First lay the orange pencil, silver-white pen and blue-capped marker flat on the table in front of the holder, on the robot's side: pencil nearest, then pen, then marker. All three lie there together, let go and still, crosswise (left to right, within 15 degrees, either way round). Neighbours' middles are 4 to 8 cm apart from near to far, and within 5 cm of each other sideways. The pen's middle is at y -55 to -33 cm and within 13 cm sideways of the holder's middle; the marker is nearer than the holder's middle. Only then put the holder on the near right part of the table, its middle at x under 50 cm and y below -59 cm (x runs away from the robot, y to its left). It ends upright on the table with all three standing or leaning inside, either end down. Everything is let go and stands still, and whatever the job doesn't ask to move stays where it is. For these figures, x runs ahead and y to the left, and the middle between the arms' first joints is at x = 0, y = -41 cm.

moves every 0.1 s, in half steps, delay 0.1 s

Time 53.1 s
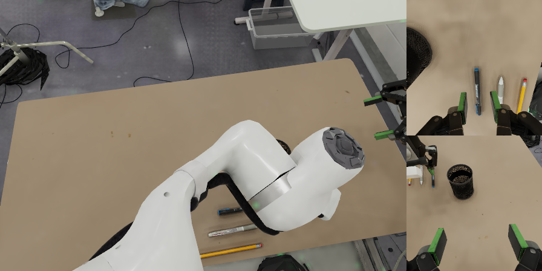C565 R599642323420560503503499600083e627558212 L540674281487599498516500401034e453583215

L498520502500502500500
L498544502500506500500
L500560502500508500500
L502558502
L502538502
L502528502
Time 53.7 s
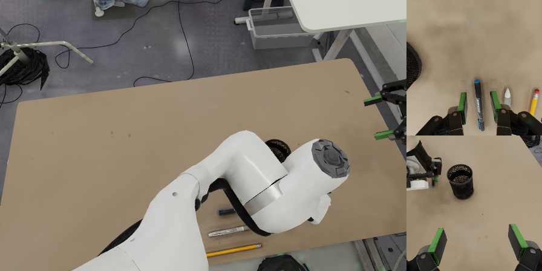C565 R599642323420560503503499600083e627558212 L539686281487599498512499401034e454585216

L502516502502502500466
L502512500502502500466
L502504500500500500469
L500502500500500500478
L500500500500500500487
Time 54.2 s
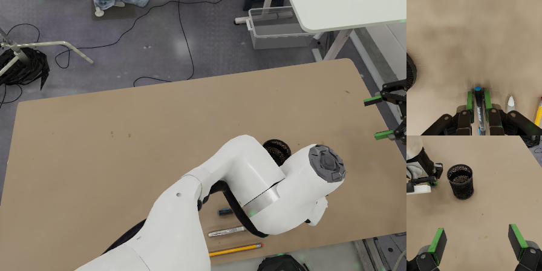C565 R599642323420560503503499600083e627558212 L539689282486599499511500401011e455586217

L502502500500500500491
L502502500500500500491
L502476500500500498491
L502452502501500496491
L507408507503500474491
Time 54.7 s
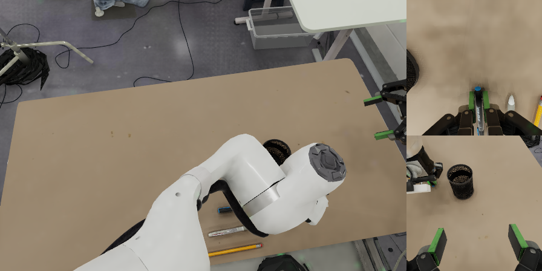C565 R599642323420560503503499600083e627558212 L540686282487599499512501401009e453584216

L510388514505500454491
L508390524506498438491
L510406524506498436491
L523420531509500434491
L524424535509500434491
